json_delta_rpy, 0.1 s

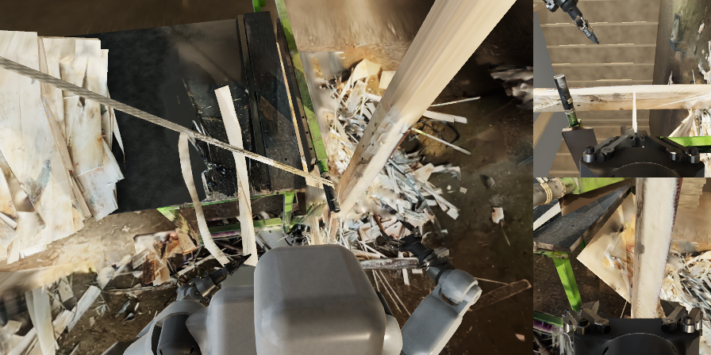R 293 -460 969, 76 28 -58, 35 -94 1, 89. L 241 84 827, 51 -86 0, 1 0 -100, 2. Camera 40 20 2064, 40 -2 -91, -6 -100 -1

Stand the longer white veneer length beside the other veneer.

{"left": {"position": {"x": -0.5, "y": -0.2, "z": 4.4}, "rotation": {"roll": 0.2, "pitch": -1.4, "yaw": 0.0}, "grip": 0.00}}
